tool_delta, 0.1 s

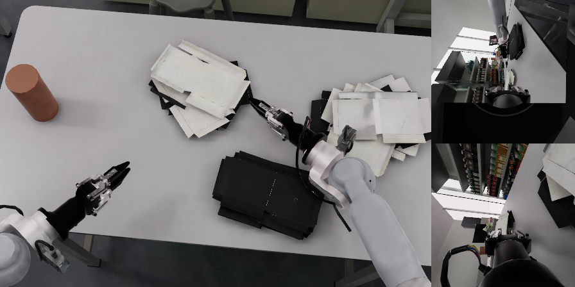R 89 1068 520, -71 19 68, 24 97 -2, 25. L -187 998 335, 67 20 72, -9 98 -20, 25. Camera 1117, 0 93 36, 100 0 0

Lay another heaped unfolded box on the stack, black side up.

R501503504498499502499 L500494499499502496512
